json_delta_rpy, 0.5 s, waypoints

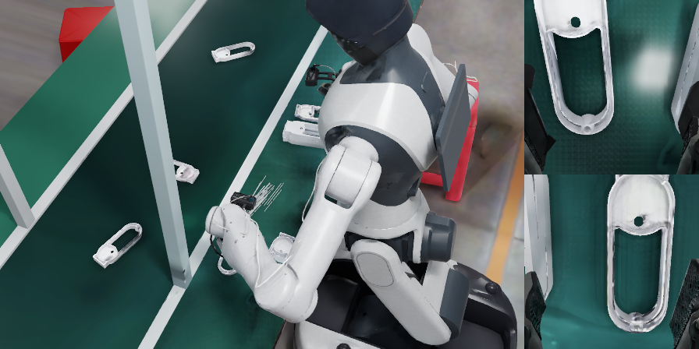R 254 -412 89, 51 10 -85, 21 -98 1, 88. L 277 211 89, 4 -40 -92, -100 -8 -1, 87. Camera -171 1147 1670, 24 -58 -78, -92 -38 0

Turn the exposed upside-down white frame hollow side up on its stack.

{"right": {"position": {"x": 11.3, "y": 100.5, "z": 5.9}, "rotation": {"roll": 0.9, "pitch": -1.0, "yaw": -0.9}}, "left": {"position": {"x": -102.7, "y": -28.4, "z": 5.1}, "rotation": {"roll": -1.3, "pitch": 0.2, "yaw": -9.4}, "grip": 0.73}}
